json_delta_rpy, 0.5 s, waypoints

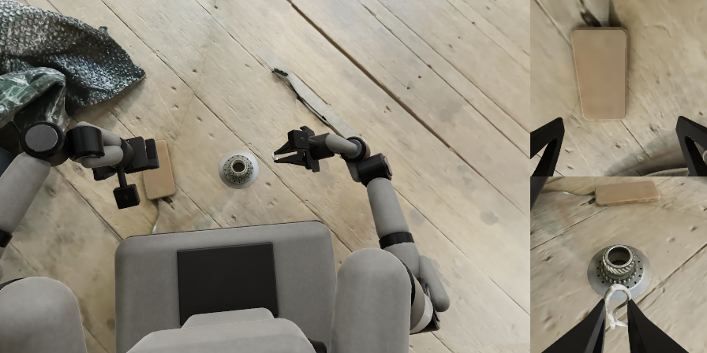R 361 -138 104, -3 86 -52, 100 3 -2, 17. L 353 202 138, -1 -1 -100, -15 99 0, 89. Camera 147 -33 971, 19 -8 -98, -8 -99 6

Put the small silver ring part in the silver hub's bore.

{"right": {"position": {"x": 0.7, "y": 60.4, "z": 0.9}, "rotation": {"roll": 3.0, "pitch": -1.1, "yaw": 1.0}, "grip": 0.00}, "left": {"position": {"x": -0.1, "y": 0.0, "z": 0.0}, "grip": 1.00}}
